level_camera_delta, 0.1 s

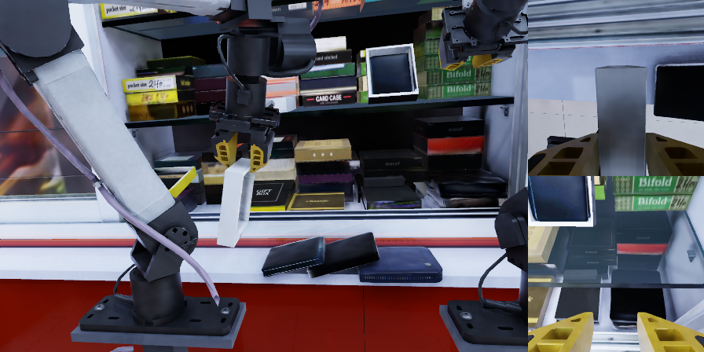R 315 -27 601, 14 50 86, 99 0 -16, 28. L -42 103 572, -15 95 26, 97 20 -17, 27. Camera 257, -2 21 98, 100 8 0

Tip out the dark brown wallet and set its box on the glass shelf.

R492481525521508497501 L492487500506494492499
